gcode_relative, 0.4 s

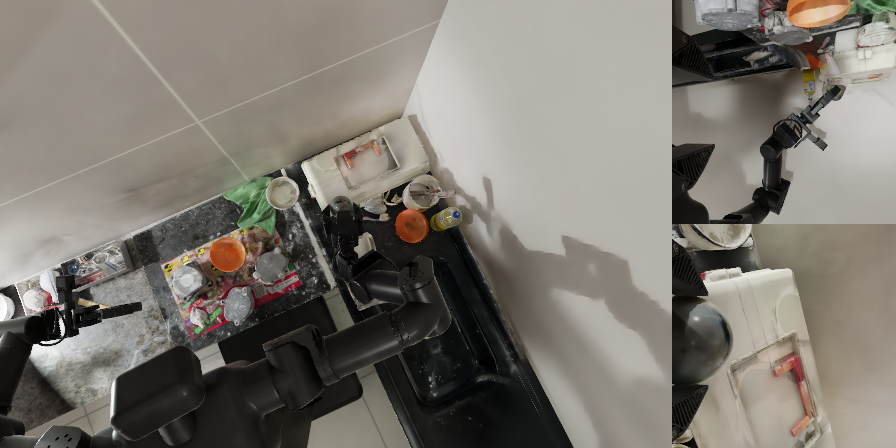R 351 -480 172, 72 -24 -65, -31 -95 -1, 73. L 297 194 255, -23 -97 -3, -9 -1 100, 54. Camera 134 -370 1490, 13 -5 -99, -39 -92 0

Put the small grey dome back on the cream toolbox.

T1 G91 G1 X22.7 Y-41.1 Z0.8 A-0.2 B-0.1 C-3.9 S32.4
T2 G91 G1 X0.0 Y0.0 Z0.0 A0.0 B0.0 C0.0 S55.0
